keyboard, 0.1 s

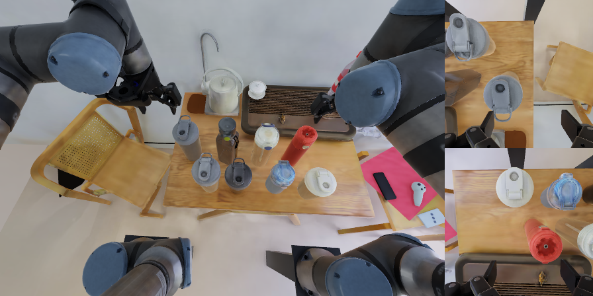R 296 459 314, 0 100 0, -100 0 6, 84. L -201 442 348, 0 100 -1, -100 0 6, 88. Camera 752, -3 89 45, 100 3 0

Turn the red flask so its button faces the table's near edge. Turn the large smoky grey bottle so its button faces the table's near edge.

esc
